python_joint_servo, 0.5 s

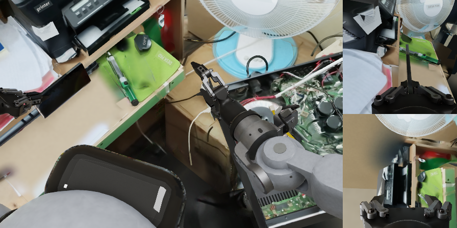R joints -161 -39 99 120 161 23 -5, 495 40 230, 64 70 -32, -11 -33 -94, 89. L joints 49 7 35 -96 -88 -16 25, 411 414 85, 68 -48 -56, -43 -87 24, 9. Camera -9 -58 1042, 44 14 -89, 30 -95 0
right.servo_j([-2.805, -0.678, 1.721, 2.087, 2.803, 0.405, -0.095])
right.gripper.move(0.089)
left.servo_j([0.847, 0.127, 0.611, -1.682, -1.544, -0.284, 0.444])
left.gripper.move(0.009)

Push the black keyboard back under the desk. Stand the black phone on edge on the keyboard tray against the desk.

left.servo_j([0.849, 0.111, 0.610, -1.658, -1.533, -0.284, 0.446])
left.gripper.move(0.000)
